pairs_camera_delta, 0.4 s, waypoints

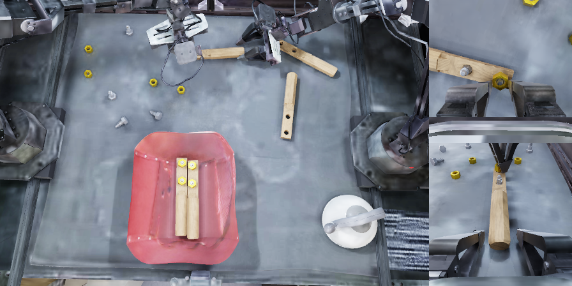R 73 -263 932, -85 22 48, -7 -95 31, 40. L -93 -258 920, 2 32 95, -94 32 -8, 18. Camera 831, 0 -30 -95

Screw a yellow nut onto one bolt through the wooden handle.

R: position x=-1 y=+0 z=+0 rotation rx=-0.4 ry=-0.6 rz=+0.1 grip=-1 | L: position x=-1 y=+4 z=+4 rotation rx=-0.6 ry=+2.4 rz=+9.4 grip=-18
